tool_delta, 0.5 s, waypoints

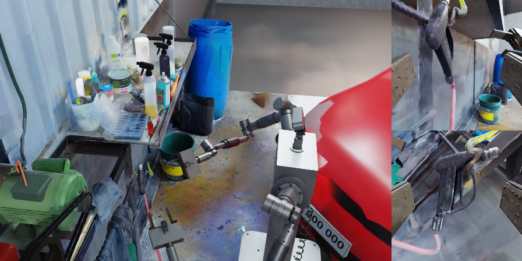R -130 1333 1570, -77 -9 -63, -36 -75 55, 78. L -177 1391 1328, -34 -33 88, 94 -1 35, 78. Base. Camera 1062, 0 56 83, 100 0 0

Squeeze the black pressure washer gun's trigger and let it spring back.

R500500500 L500500500500500500500 B521514480
